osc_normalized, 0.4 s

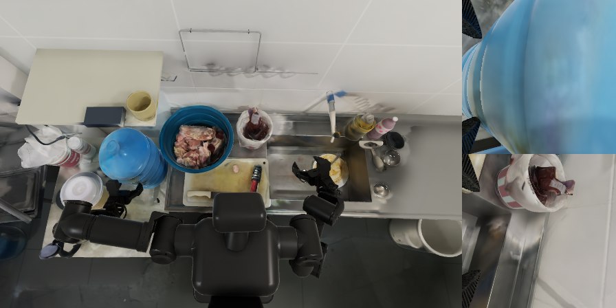R 375 -327 369, 78 23 -58, 29 -96 1, 95. L 274 562 204, 69 2 -73, 2 -100 -1, 95. Camera 41 12 1506, 29 1 -96, 1 -100 0

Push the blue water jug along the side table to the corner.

[0.000, 0.000, 0.000, 0.000, 0.000, 0.000, -1.00, 0.113, -0.039, 0.067, -0.004, -0.042, 0.065, -1.00]
